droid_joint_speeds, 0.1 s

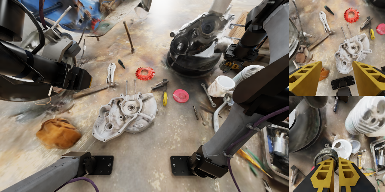R joints -22 126 134 -83 14 18, 419 -444 206, 14 -32 -94, -68 -72 15, 6. L joints -1 71 89 -80 7 13, 259 207 293, 45 -12 -89, -26 -97 0, 67. Camera 53 -19 531, 51 1 -86, 0 -100 -1

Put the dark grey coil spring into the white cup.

[-0.16, -0.06, -0.60, 0.54, 0.12, -0.36, 1.00, 0.00, 0.00, 0.00, 0.00, 0.00, 0.00, 0.27]
